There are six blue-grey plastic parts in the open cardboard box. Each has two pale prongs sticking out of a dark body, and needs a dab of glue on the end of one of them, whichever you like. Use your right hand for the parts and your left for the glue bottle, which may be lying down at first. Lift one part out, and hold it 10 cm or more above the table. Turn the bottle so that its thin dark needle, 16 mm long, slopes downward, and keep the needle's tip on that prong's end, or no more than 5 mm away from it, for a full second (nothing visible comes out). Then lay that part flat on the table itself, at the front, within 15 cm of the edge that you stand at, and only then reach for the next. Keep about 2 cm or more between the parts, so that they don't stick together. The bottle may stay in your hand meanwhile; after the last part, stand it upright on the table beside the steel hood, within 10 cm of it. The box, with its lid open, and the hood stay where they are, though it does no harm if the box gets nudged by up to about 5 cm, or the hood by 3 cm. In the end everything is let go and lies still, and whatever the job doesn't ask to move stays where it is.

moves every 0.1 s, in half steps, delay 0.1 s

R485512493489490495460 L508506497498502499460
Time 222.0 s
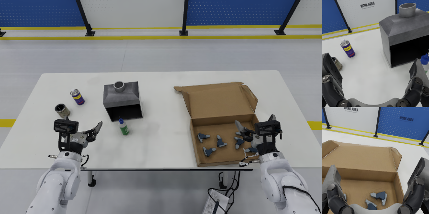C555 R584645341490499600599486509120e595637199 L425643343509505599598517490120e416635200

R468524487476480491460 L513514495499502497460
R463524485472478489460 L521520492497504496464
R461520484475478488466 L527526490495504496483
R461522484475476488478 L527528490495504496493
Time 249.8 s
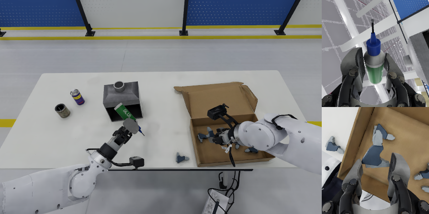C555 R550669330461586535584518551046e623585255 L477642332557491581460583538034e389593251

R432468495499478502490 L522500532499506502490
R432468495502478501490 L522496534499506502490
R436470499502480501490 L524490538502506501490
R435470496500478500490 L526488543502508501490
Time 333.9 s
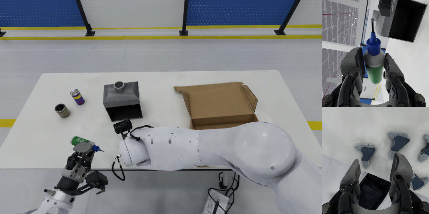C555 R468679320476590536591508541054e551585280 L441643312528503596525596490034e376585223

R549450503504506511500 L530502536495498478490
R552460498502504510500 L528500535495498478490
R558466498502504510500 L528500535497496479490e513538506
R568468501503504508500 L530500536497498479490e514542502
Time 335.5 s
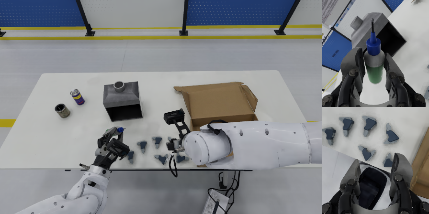C555 R512663321466584542592520534054e599572277 L460650332524507597571567477034e388609229

R547492500 L511500523496498485490
R549494499 L513498524498498486490
R559488501501500503500 L517502530496496480490e529536496
R579488506501504503500 L527506532493496477490e537544495
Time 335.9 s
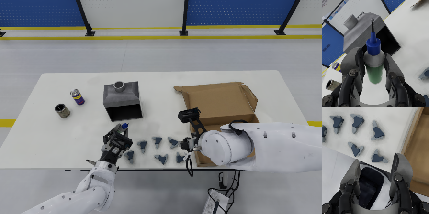C555 R523661321465583544592521534054e609569271 L464651336524508597579557476034e392615229

R548492500 L509500524496496485490
R548492500502502501500 L512502526498498486490
R560488499501500503500 L521508532495496482490
R579490501501504503500 L529508538494496480490
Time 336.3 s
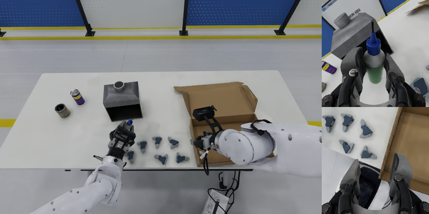C555 R534659322464582545592523533054e617567263 L468654341523510597586545475034e398622229

R548492500e536506461 L515498529498498486490
R548492500499502502500e535510459 L514500531498496486490e534526503
R559488501500502504500 L524510538496496480490e548532507
R577486505503504504500 L532514541493496477490
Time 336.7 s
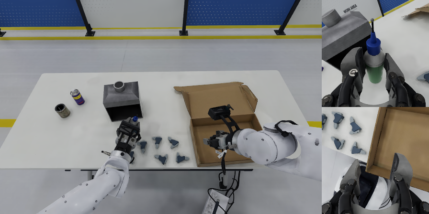C555 R546657322463581546592524532054e625567254 L473656346523511597591533474034e405627231

R548492500 L512508530495496487490
R548492500499502502500 L517504534498496486490
R561490502501502503500 L530516545496496480490
R574490506 L535520547496496480490
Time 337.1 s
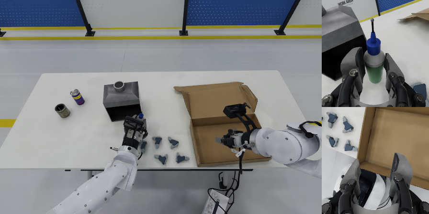C555 R557654322461579547591526531054e631567245 L479660352523513596595520475034e414631234

R550494501501502503500 L516510536497496488490
R523496502e510510478 L512508530498496490490
R509500500 L514506531499496488490
L518506528498498490490
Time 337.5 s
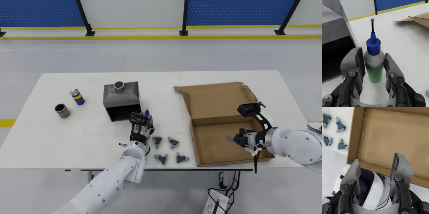C555 R565653322460578548591527530054e634568238 L484664358523514596597510476034e423634238

R504500502 L511504525499498493490
L505502522499498493490
L504500520499498493490
L503498517
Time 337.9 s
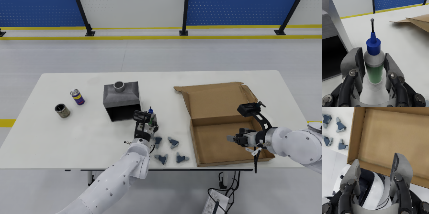C555 R565653322460578548591528530054e634569238 L488667362523515596597504476034e428635240

L504498515500498496490
L503498517
L503496517500498496490
L500494513
